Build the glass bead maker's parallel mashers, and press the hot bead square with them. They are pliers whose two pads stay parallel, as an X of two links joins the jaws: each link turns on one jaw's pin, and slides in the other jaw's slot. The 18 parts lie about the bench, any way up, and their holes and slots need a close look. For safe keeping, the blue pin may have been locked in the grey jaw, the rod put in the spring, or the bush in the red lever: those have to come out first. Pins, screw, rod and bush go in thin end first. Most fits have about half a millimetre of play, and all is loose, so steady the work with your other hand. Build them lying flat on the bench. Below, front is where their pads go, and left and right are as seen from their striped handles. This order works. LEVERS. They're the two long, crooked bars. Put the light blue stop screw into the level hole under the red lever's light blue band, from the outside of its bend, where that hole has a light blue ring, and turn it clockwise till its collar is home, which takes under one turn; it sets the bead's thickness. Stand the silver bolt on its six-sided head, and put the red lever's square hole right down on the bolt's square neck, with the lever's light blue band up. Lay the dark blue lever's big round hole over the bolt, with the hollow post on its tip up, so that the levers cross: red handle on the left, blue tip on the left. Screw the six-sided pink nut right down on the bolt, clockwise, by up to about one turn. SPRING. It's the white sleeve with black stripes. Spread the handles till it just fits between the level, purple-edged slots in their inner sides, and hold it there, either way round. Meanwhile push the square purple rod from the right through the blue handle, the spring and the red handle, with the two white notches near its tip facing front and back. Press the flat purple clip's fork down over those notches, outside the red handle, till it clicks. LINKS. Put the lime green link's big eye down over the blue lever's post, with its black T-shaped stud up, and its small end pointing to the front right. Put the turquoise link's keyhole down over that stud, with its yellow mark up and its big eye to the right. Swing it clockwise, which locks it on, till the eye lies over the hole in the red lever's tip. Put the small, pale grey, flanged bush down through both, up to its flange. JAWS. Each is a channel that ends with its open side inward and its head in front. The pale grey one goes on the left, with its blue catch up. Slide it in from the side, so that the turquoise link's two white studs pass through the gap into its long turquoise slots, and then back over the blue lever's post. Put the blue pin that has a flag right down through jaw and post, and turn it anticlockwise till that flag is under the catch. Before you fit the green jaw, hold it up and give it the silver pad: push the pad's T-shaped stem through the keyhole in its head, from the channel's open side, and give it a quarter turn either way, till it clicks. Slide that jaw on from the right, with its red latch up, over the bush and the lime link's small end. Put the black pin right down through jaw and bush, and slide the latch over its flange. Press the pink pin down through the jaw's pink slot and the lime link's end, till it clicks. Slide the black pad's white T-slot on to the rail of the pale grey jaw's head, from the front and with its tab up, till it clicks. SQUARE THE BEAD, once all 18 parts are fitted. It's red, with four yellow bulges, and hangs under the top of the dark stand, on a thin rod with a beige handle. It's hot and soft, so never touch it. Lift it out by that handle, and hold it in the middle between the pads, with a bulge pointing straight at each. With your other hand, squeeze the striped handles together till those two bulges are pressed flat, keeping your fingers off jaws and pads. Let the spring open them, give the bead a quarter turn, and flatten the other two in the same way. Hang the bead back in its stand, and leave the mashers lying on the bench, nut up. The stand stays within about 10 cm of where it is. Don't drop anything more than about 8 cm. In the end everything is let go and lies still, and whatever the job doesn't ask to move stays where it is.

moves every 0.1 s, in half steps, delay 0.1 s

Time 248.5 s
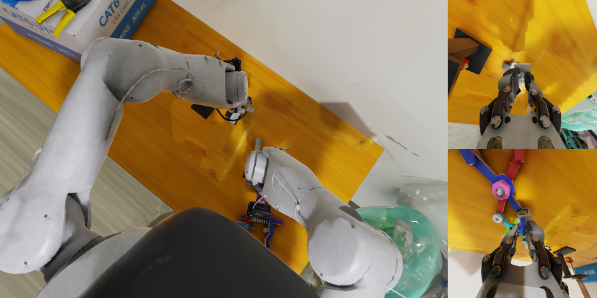C575 R524747288499600502401498516013e548623240 L513741349519596521598481499008e455618316

R495502496500480500500e512508497
R492502496
R492502496
R492502496
R494502494
R495502496
R495502496
R495500496
R496500498
R496502498
